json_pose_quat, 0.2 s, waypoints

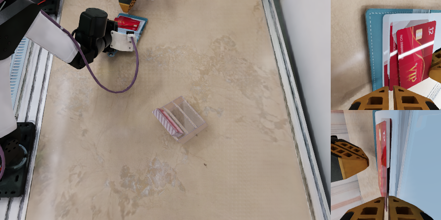R 237 122 33, 24 84 -49, -15 -46 -87, 1. L 273 205 30, -21 -62 -75, -23 -72 66, 0. Camera 382 -537 753, 2 44 -90, 100 -3 1
{"right": {"position": [0.237, 0.122, 0.033], "rotation": [0.502, -0.853, 0.128, -0.067], "gripper": 0.001}, "left": {"position": [0.273, 0.205, 0.030], "rotation": [0.345, 0.925, -0.147, -0.059], "gripper": 0.000}}

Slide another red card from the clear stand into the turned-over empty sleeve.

{"right": {"position": [0.237, 0.123, 0.034], "rotation": [0.507, -0.850, 0.123, -0.068], "gripper": 0.000}, "left": {"position": [0.261, 0.188, 0.042], "rotation": [0.357, 0.922, -0.138, -0.050]}}
